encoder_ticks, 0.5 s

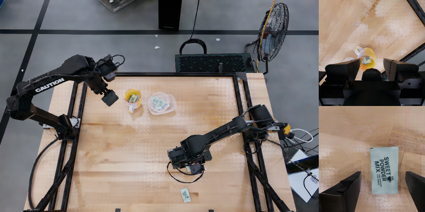R joints 20 114 72 -47 -11 -84, -140 -138 25, -17 -5 -99, -23 97 -1, 49. L joints 30 80 80 -81 -2 -13, 127 242 223, 12 -13 -98, 74 67 0, 49. Camera -307 6 1039, 42 0 -91, 1 -100 0
2271,3341,2864,1511,1926,1088,49,2393,2956,2957,1127,2020,1905,49

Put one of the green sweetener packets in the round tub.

2273,3347,2857,1522,1926,1080,50,2393,2956,2957,1127,2020,1905,50
